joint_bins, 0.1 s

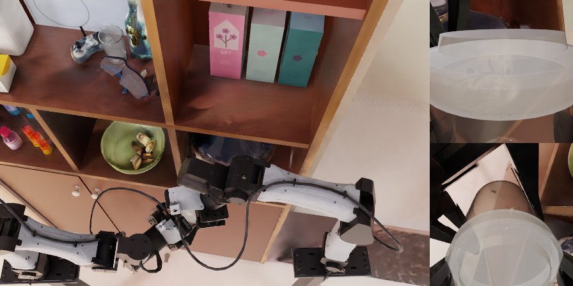R joints 76 94 99 -72 0 -26, 89 -39 236, 9 39 -92, 97 18 17, 76. L joints -94 90 40 37 -46 11, 94 -15 182, 68 -72 -16, -72 -60 -35, 76. Camera -243 -73 1215, 45 -1 -89, -2 -100 0

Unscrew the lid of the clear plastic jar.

128 128 128 128 128 132 93 128 128 128 128 128 128 91
